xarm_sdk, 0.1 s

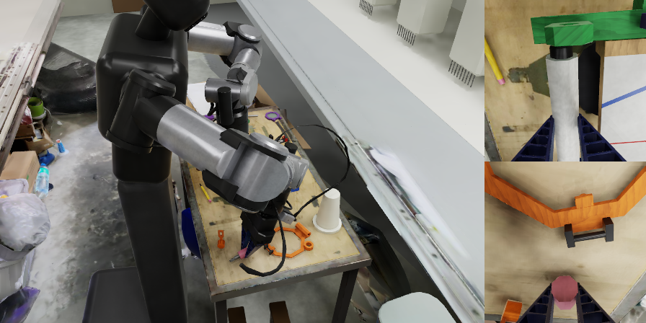R 207 -247 16, -27 -10 -96, 32 -95 0, 21. L 209 -14 91, 4 0 -100, 99 16 4, 23. Camera 113 -981 905, 9 78 -62, 99 -12 0
right.set_servo_cartesian([207.2, -246.8, 16.3, 179.7, 16.9, 18.6])
right.set_gripper_position(177)
left.set_servo_cartesian([208.9, -13.9, 91.3, 177.9, 0.4, 99.0])
left.set_gripper_position(193)

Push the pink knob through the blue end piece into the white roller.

right.set_servo_cartesian([205.9, -246.5, 30.3, 179.6, 17.5, 18.1])
right.set_gripper_position(0)
left.set_servo_cartesian([208.9, -13.8, 91.3, 177.9, 0.4, 98.9])
left.set_gripper_position(0)
